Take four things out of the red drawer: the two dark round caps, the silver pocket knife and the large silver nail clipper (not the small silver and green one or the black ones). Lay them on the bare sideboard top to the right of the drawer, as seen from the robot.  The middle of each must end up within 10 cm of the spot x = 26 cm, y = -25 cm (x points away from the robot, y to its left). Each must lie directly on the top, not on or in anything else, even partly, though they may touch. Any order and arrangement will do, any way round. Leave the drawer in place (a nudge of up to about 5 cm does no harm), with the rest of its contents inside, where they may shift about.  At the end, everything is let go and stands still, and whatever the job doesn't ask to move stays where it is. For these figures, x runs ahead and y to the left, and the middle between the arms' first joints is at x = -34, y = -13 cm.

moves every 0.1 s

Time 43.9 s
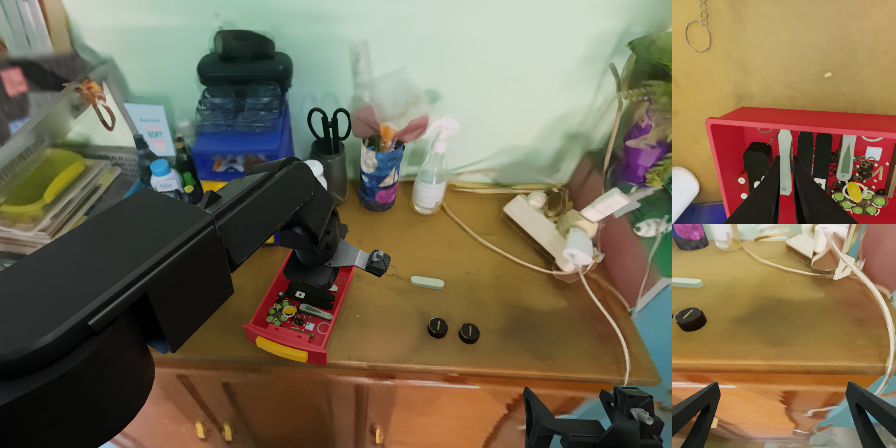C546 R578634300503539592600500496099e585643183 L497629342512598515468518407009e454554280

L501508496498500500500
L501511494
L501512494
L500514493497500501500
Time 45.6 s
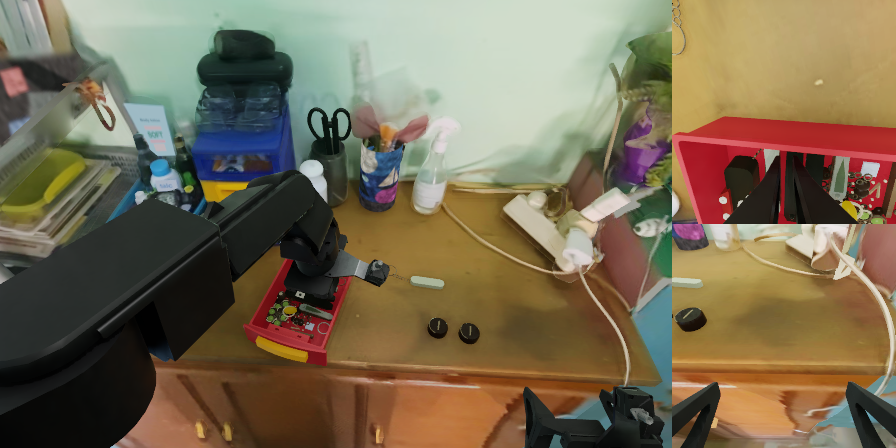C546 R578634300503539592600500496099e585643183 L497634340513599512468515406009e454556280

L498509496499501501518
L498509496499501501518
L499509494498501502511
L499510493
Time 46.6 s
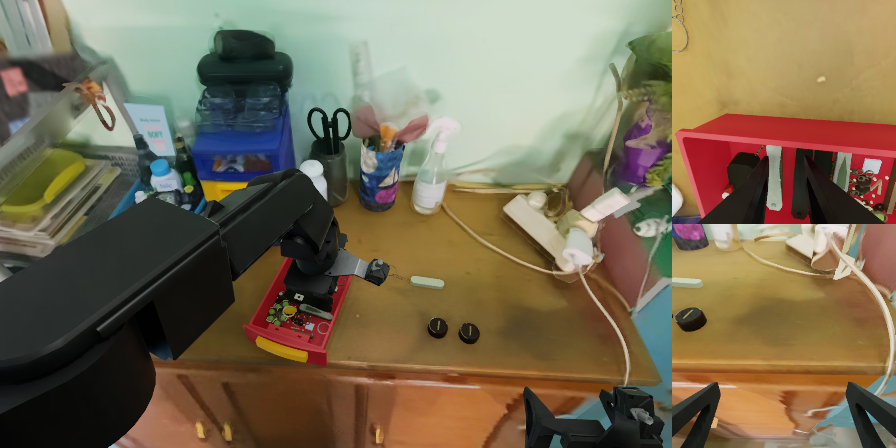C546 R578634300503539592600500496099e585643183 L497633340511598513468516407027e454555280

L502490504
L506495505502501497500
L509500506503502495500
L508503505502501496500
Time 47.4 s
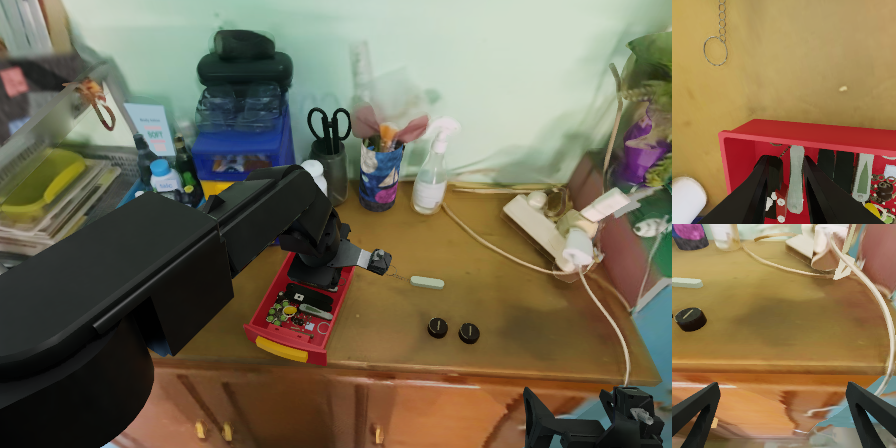C546 R578634300503539592600500496099e585643183 L500631343519597517468522408027e454555280

L501512494
L500514494498500500500
L502513493
L501513493
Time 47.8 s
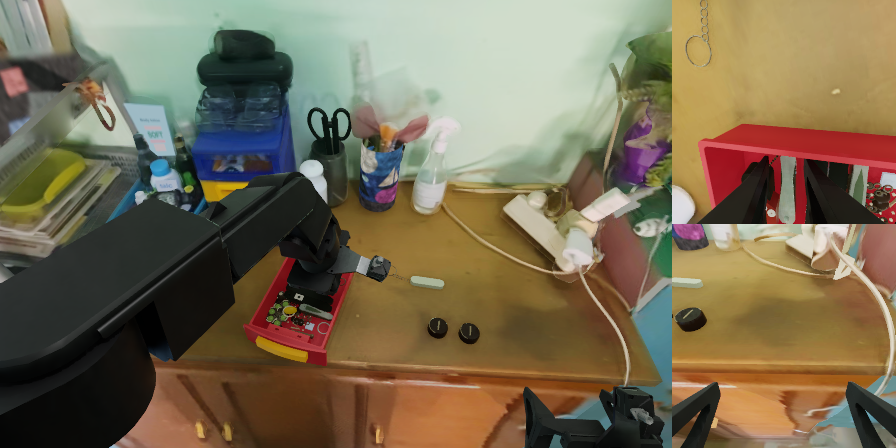C546 R578634300503539592600500496099e585643183 L500634342519597515468521408027e454556280

L502512493498500500500
L502511493
L502509495
L501507496
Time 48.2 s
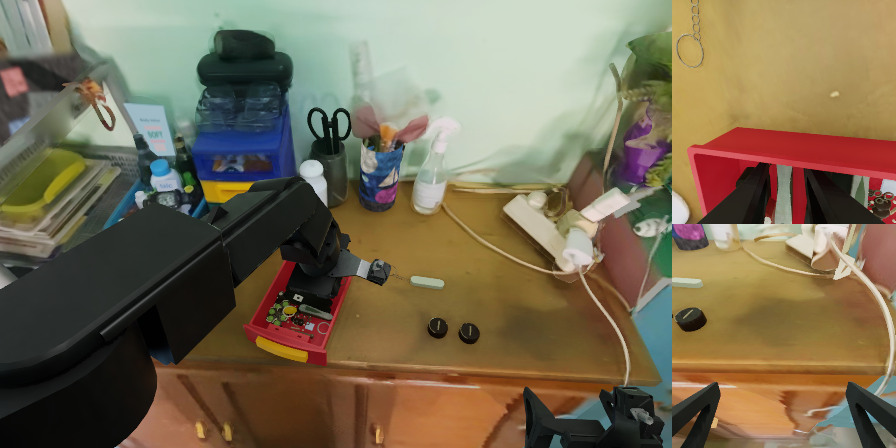C546 R578634300503539592600500496099e585643183 L500635342519597515468521408027e454557280

L501507496
L502507496
L501507496
L501507496
L501507496
L501507496
L501507496
L501507496
L501507496
L501506496
L501506496
L502506496498500500474
L502506496498500500474
L501505498499500500487
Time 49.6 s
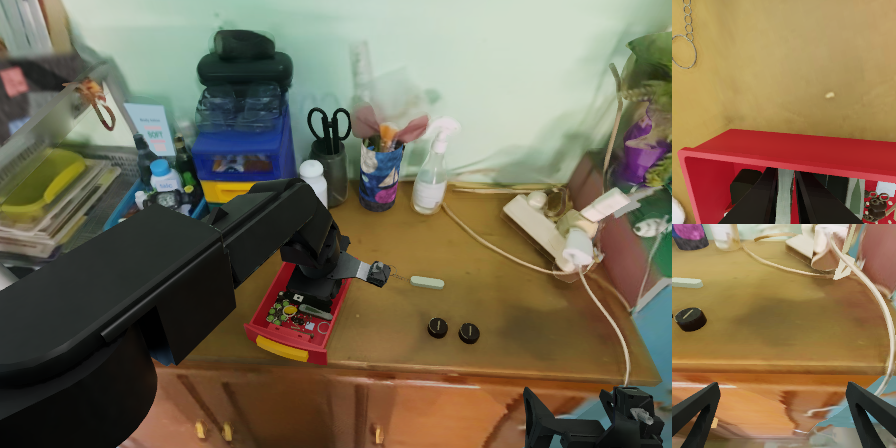C546 R578634300503539592600500496099e585643183 L499636341519597514468519407013e454557280

L499505498499500500489
L499504498499500500489
L499505498499500500489
L499495499
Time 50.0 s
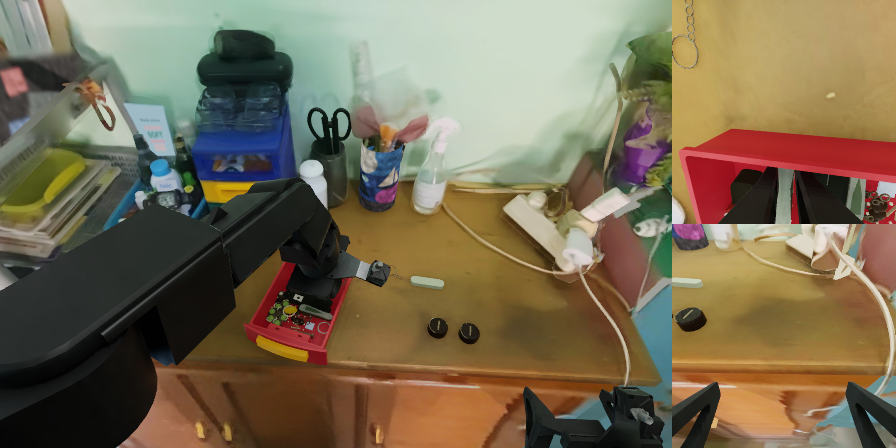C546 R578634300503539592600500496099e585643183 L500636341519597514468520407013e454557280

L498485499
L498464500
L498448504
L518443508505499499490
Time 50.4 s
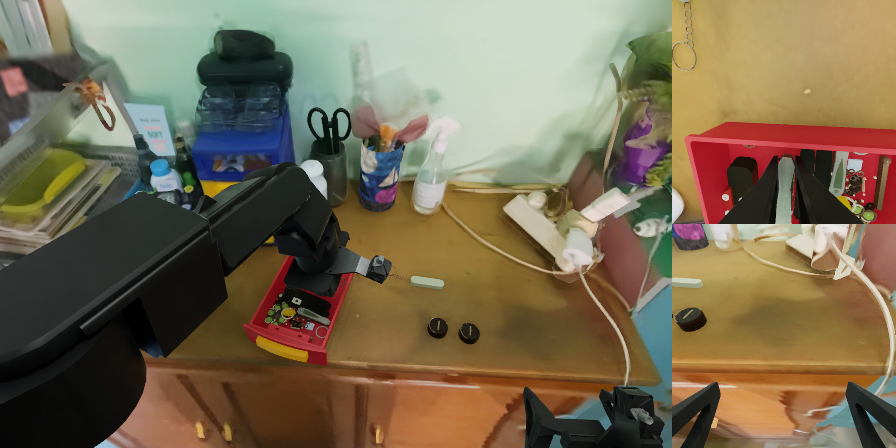C546 R578634300503539592600500496099e585643183 L499627338517598510469515406013e453554280

L539449506506497498490
L559476496504498498490
L573491491503499498490
L574498488503500498490
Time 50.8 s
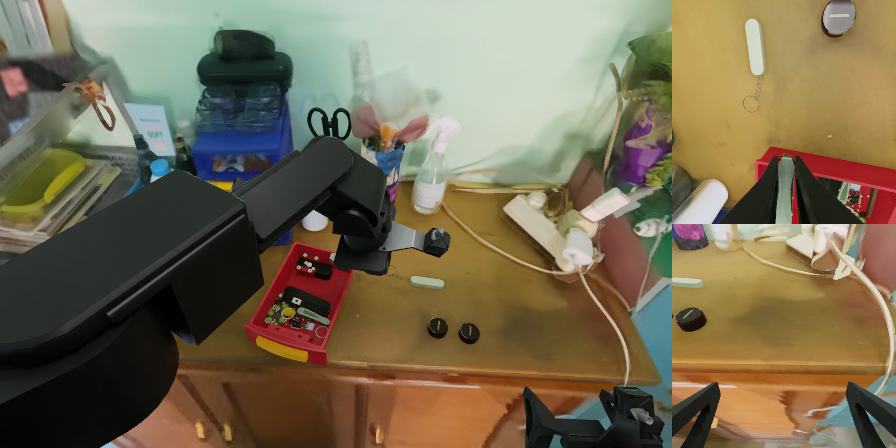C546 R578634300503539592600500496099e585643183 L519618339517597518476522405013e461551280

L567503488502499498490
L557510489501498498490
L552513492501497498490e536518499
L538519495501497498490e529520498
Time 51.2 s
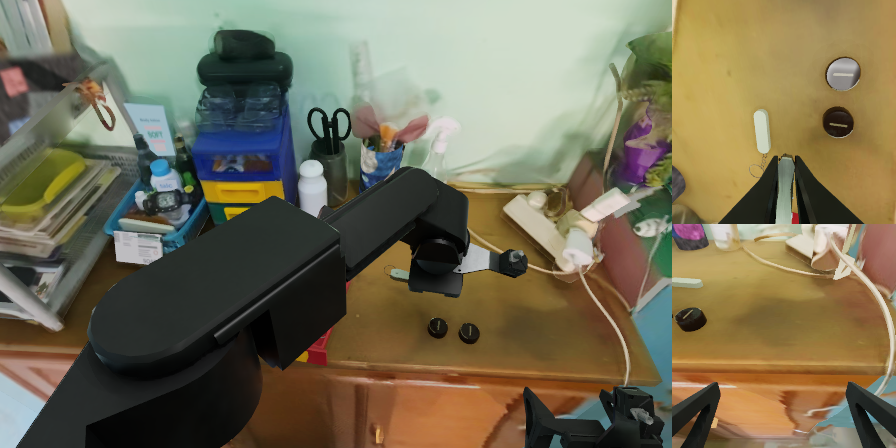C546 R578634300503539592600500496099e585643183 L541623334518596521478524405013e475556280

L528525497500496497490
L513525500
L507522501
L503516501
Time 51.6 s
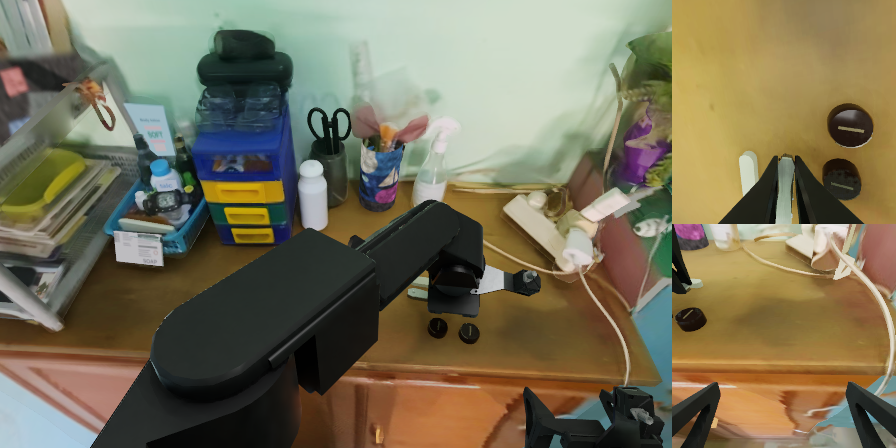C546 R578634300503539592600500496099e585643183 L547633333520596521482524405013e481562279

L501511501
L501505502
L502502502
L503500501
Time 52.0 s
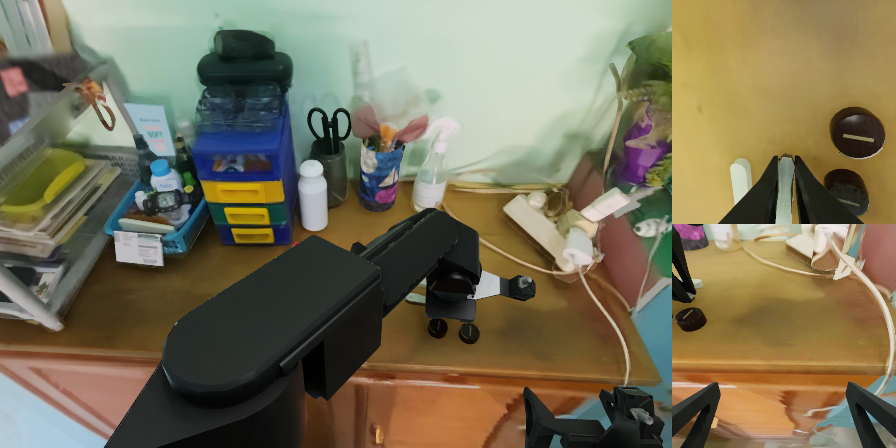C546 R578634300503539592600500496099e585643183 L546636334519596521482524405013e483563279

L503498501
L502498501
L502498501
L502498501
L502498500
L502498501
L502498500
L502498500
L502498500
L502498501
L502498501
L502498500
L502498500
L502498500
L502498500
L502498501
L502499501
L502498500
L501498500
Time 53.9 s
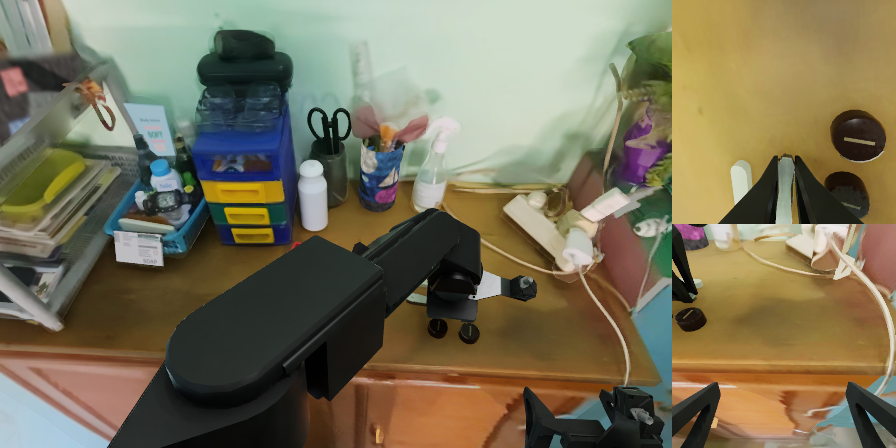C546 R578634300503539592600500496099e585643183 L547636334519596521482525405012e483563279

L501498500
L500498501
L500498501
L500498501
L500498501
L500498501500500500514
L500498501501500500510
L501498501501500500508
hold
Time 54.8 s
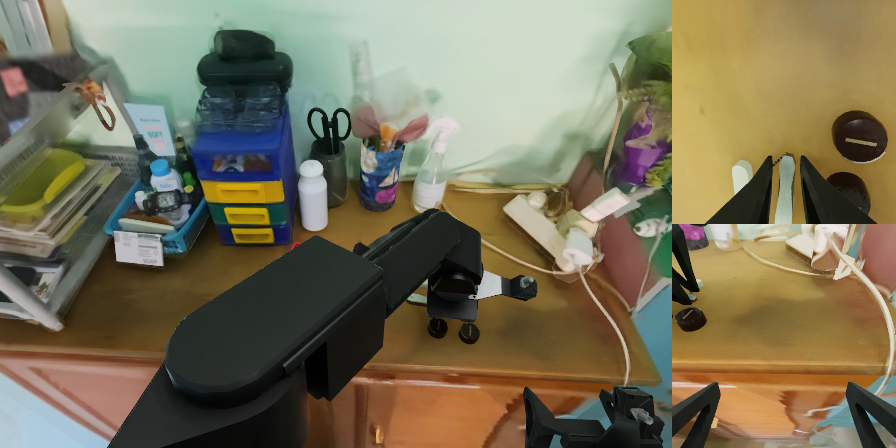C546 R578634300503539592600500496099e585643183 L547636334519596522483525405021e483563279

hold
hold
L500489500
L499479500
L499469497
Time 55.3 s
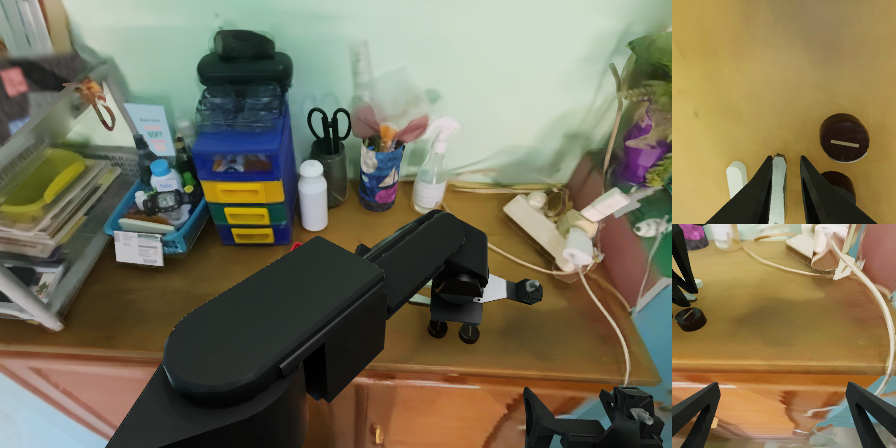C546 R578634300503539592600500496099e585643183 L547634331517596520481523404021e482563279

L493459501
L489457502
L490463498
L493475495
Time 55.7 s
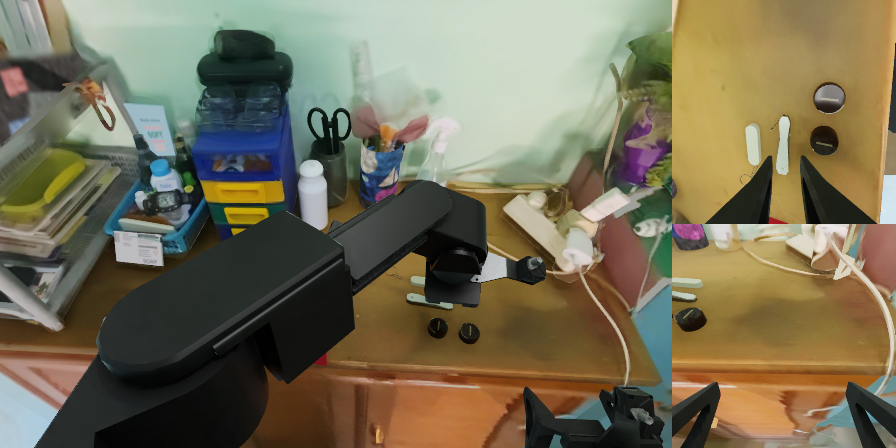C546 R578634300503539592600500496099e585643183 L543621331517596520482523405021e473558280

L495481496
L498487499
L500490501
L500492502
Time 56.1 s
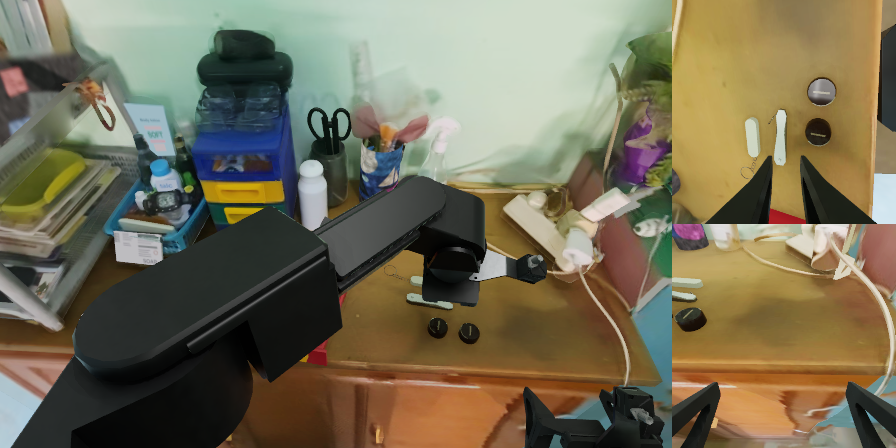C546 R578634300503539592600500496099e585643183 L542619329518596520481524405021e470558281

L500493502
L499493503
L499493503
L499493503
L499493503
L499493503
L499493503
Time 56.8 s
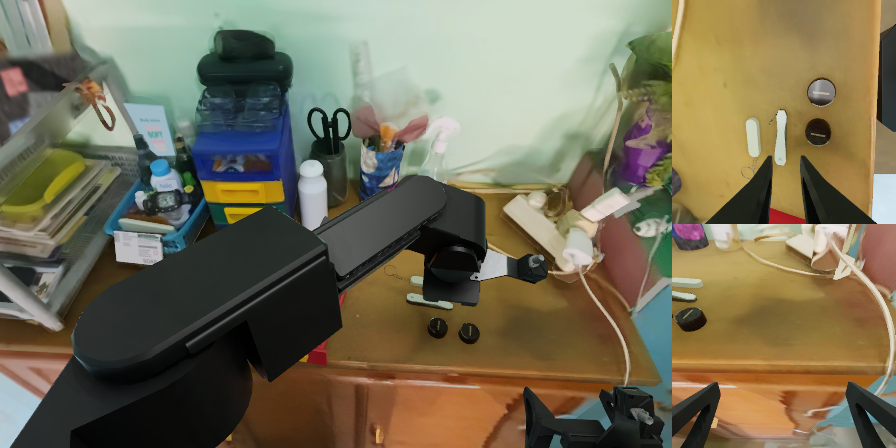C546 R578634300503539592600500496099e585643183 L542619330518596521481524405021e470557281

L499494503
L500497501
hold
hold
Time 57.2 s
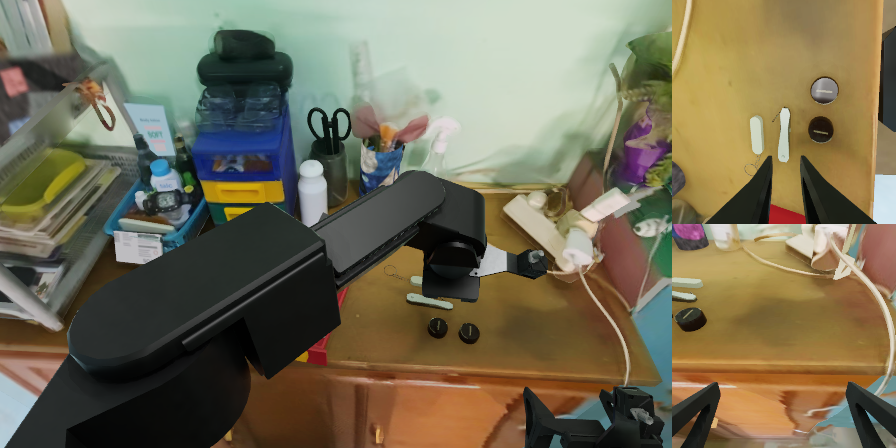C546 R578634300503539592600500496099e585643183 L542618330518596521481525405021e470557281

hold
hold
hold
hold
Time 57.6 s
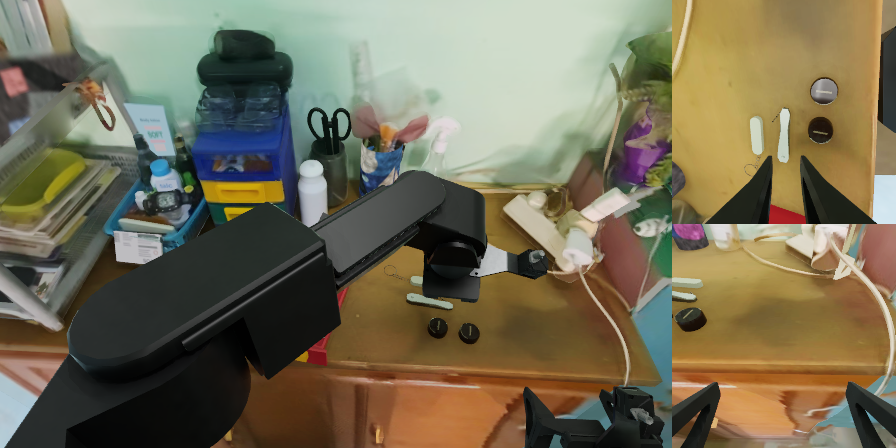C546 R578634300503539592600500496099e585643183 L542617330519596521481524405021e470557281

hold
hold
hold
hold
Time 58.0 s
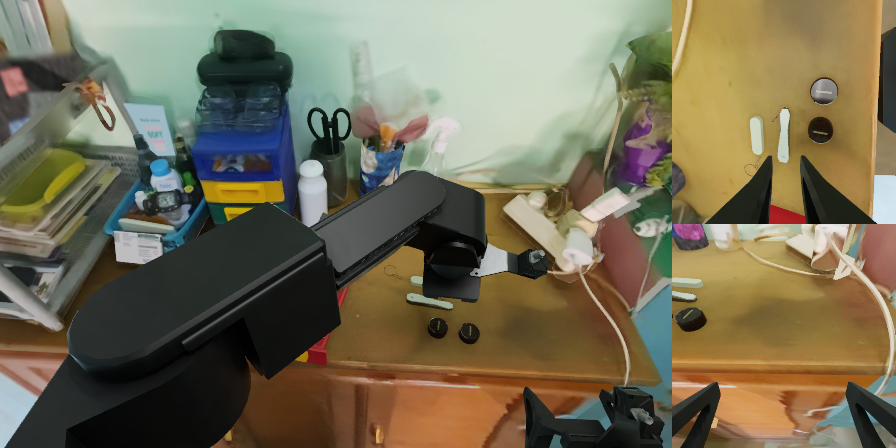C546 R578634300503539592600500496099e585643183 L542617330519596521481524405021e470557281

hold
hold
hold
hold
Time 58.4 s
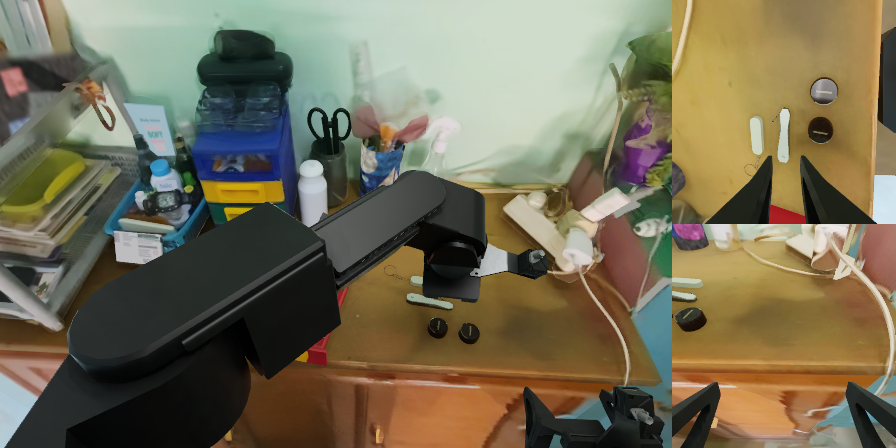C546 R578634300503539592600500496099e585643183 L542617330519596521481524405021e470557281

done
